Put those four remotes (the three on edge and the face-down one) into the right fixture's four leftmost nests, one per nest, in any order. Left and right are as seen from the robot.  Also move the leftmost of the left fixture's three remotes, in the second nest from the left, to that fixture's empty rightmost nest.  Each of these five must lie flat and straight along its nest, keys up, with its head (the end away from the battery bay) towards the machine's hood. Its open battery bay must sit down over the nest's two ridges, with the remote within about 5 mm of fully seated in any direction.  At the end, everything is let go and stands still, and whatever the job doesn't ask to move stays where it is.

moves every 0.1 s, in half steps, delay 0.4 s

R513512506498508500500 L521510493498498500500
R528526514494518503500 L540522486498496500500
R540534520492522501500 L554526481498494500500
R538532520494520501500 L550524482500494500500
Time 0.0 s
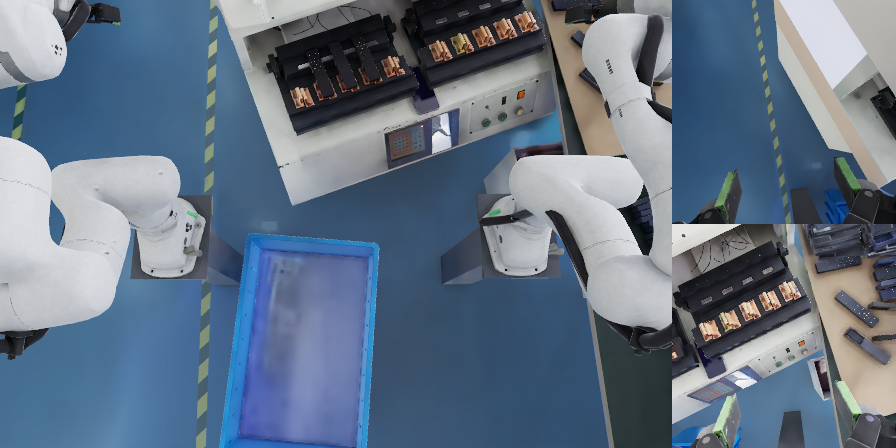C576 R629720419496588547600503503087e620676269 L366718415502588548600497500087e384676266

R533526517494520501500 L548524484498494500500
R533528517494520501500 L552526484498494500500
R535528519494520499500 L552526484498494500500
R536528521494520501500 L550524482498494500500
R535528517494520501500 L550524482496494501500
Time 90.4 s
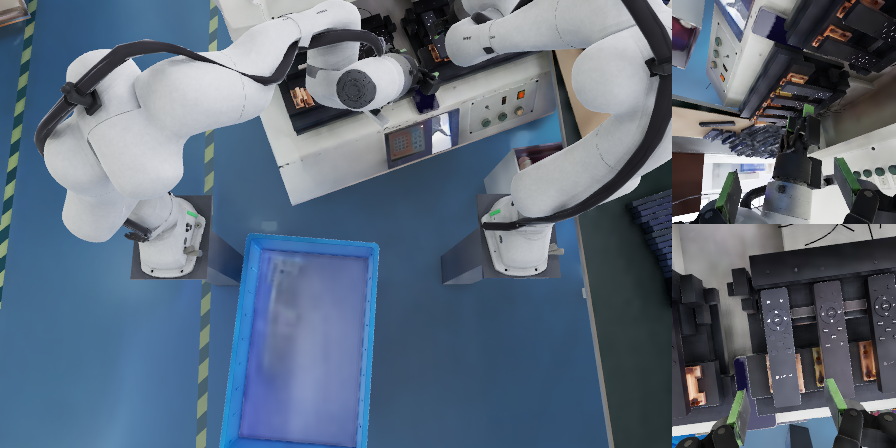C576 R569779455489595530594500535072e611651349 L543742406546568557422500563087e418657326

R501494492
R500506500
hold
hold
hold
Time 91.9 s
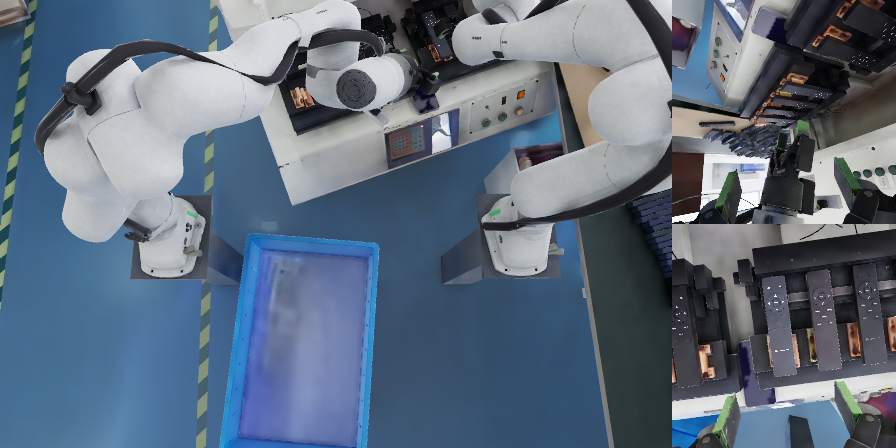C576 R571770448489595530594500535087e614648337 L543742406546568557422500563087e418657326

hold
hold
hold
hold
hold
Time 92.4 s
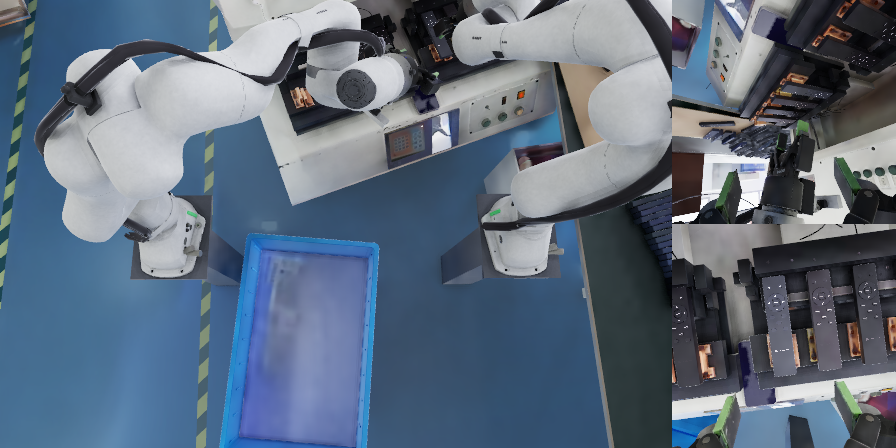C576 R571770448489595530594500535087e614648337 L543742406546568557422500563087e418657326

done
